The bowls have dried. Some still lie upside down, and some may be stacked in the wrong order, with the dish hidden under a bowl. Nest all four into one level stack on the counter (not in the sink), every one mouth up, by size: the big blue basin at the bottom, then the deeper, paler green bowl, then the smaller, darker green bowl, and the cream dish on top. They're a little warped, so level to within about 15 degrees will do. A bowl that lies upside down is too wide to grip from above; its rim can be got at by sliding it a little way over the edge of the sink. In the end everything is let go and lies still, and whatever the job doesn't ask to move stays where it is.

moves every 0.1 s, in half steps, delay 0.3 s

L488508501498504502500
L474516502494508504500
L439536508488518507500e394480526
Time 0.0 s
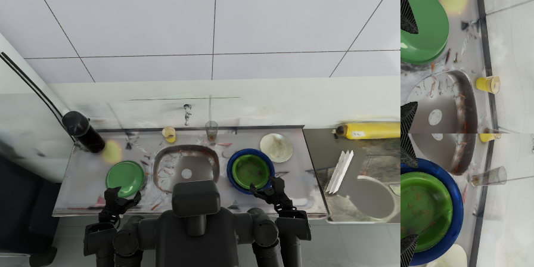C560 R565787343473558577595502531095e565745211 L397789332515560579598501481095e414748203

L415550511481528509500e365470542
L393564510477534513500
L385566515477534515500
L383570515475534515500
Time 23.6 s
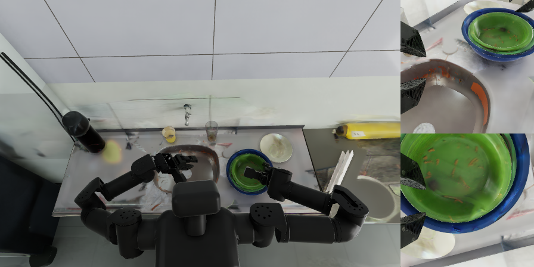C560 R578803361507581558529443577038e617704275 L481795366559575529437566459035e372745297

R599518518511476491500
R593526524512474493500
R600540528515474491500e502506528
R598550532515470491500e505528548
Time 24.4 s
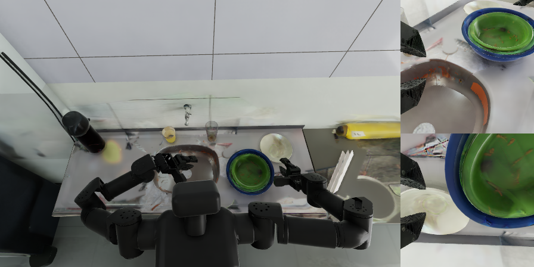C560 R609810372487568572492427568038e617699270 L481795366559575529437566459035e372745297

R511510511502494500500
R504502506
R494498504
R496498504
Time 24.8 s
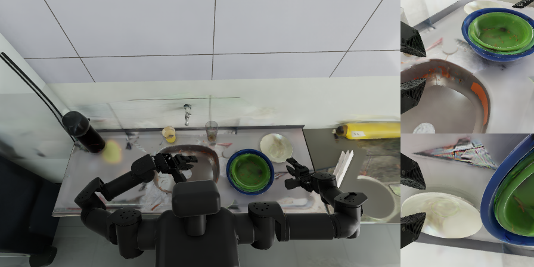C560 R621817376480565573482424562038e617708278 L481795366559575529437566459035e372745297

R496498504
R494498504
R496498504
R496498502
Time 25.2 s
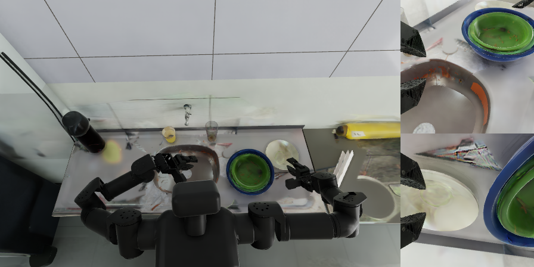C560 R621817376480565573482424562038e617708278 L481795366559575529437566459035e372745297

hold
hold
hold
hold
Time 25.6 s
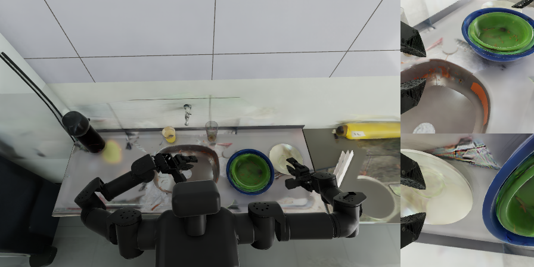C560 R620817376479565574482424562038e617708278 L481795366559575529437566459035e372745297

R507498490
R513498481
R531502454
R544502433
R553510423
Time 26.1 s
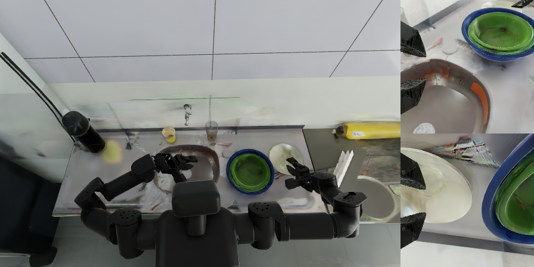C560 R620816376479564574483423561038e617708278 L481795366559575529437566459035e372745297

R551514425498500498500
R535534454
R523548481
R495556514500500500494
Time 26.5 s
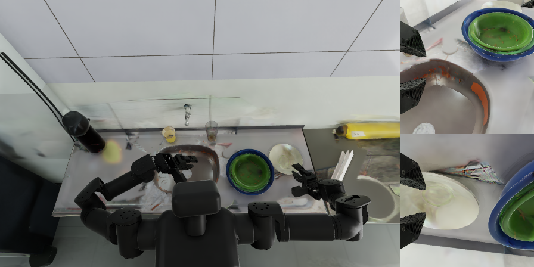C560 R627816365479563575483422561038e617706276 L481795366559575529437566459035e372745297

R488556529500500500494
R486542529498498502476
R491528521498498500479
R497514514500500500471
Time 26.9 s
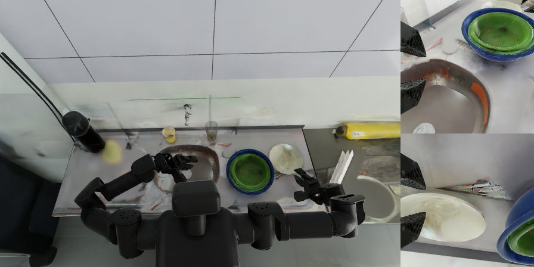C560 R631824363480563575482423561036e617712279 L481795366559575529437566459035e372745297

R498506508500500500481
R500502504500500500490
hold
hold
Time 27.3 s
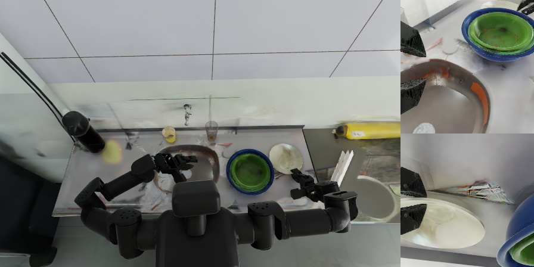C560 R629829367479564574482423561008e616717283 L481795366559575529437566459035e372745297

R500500502
R500480502506500500496
R500462500510500503496
R504434498512500503496
R504416498510500503496
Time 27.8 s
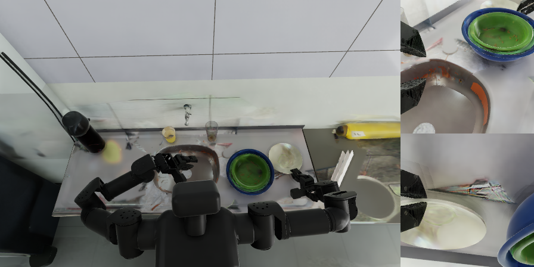C560 R629829367479563575483422560005e616716282 L481795366559575529437566459035e372745297

R506426502508502500496
R506446502
R500474502
R502486502
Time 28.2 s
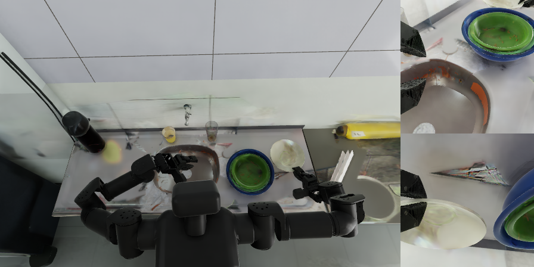C560 R629817367477558579484418555005e617710278 L481795366559575529437566459035e372745297

R502496502
R502496502
R502498502
hold
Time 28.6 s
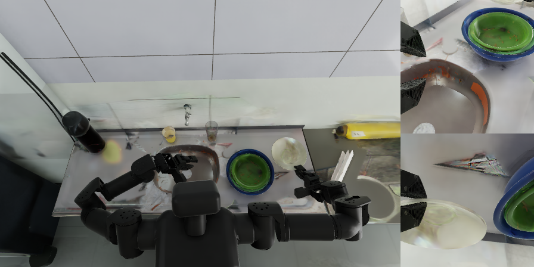C560 R629812367478557579484418555005e618706275 L481795366559575529437566459035e372745297

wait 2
R492486498498496500496
R482476495498492500496
R459450487496480500496
R437434480492472498496
R423430477492466496496
R407438474492460496496
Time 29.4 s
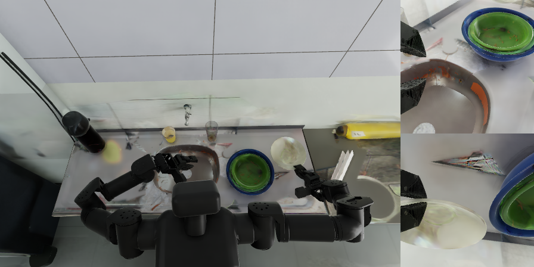C560 R626809366474558577481419555005e617703274 L481795366559575529437566459035e372745297

R394464469490454495496
R390480469488452495496
R386498467488452497496e499492522
R386502471490452497496e500500530
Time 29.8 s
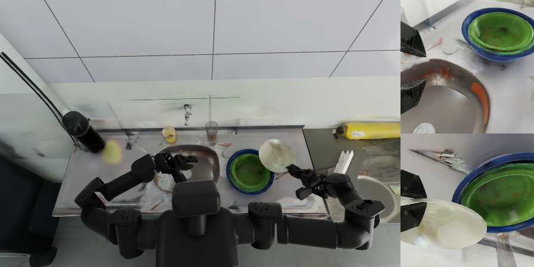C560 R609798360457565563464424554005e617696269 L481795366559575529437566459035e372745297

R404530466488460497496
R425542473490470497496
R457556485494484500496
R476562493498494502496
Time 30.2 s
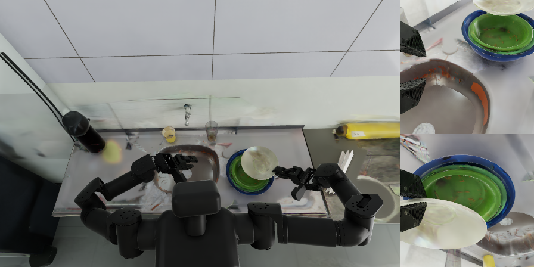C560 R588798354442570541445429544005e617695272 L481795366559575529437566459035e372745297

R494560494
R494550492
R496532494
R496522494
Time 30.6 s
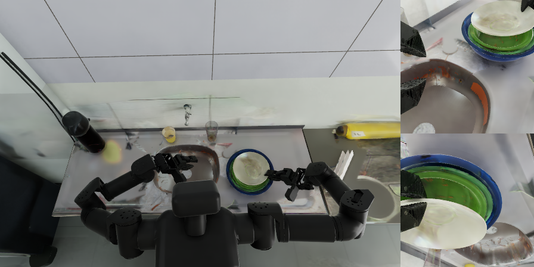C560 R580807352439572533440431540005e617701277 L481795366559575529437566459035e372745297

R498512496
R498508496
R500506494
R500504494
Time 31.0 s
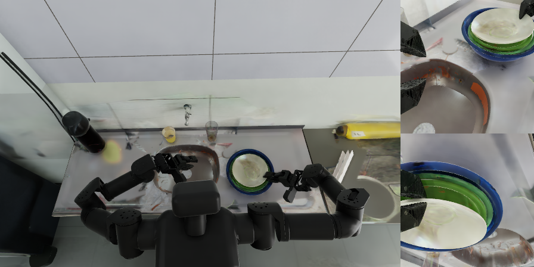C560 R580813352439572533440431540005e617704278 L481795366559575529437566459035e372745297

R500502496
hold
hold
R498500498498500500514
